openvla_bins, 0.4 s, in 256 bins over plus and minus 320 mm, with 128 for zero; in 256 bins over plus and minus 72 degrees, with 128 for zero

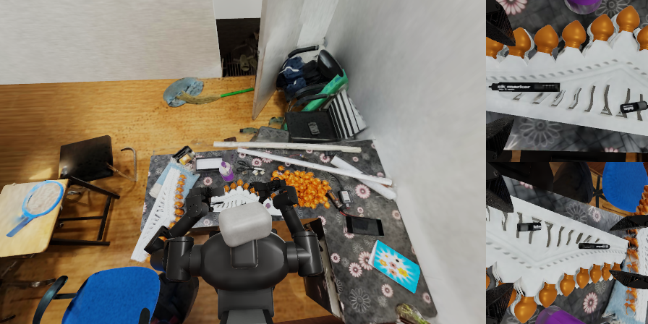R 35 222 1259, -65 38 66, -14 -91 38, 92. L -192 251 1265, 18 37 91, 12 91 -40, 92. Camera 1349, 0 -40 -92

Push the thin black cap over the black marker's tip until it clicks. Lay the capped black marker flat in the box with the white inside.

120 140 129 127 125 118 255 128 128 128 128 128 128 255
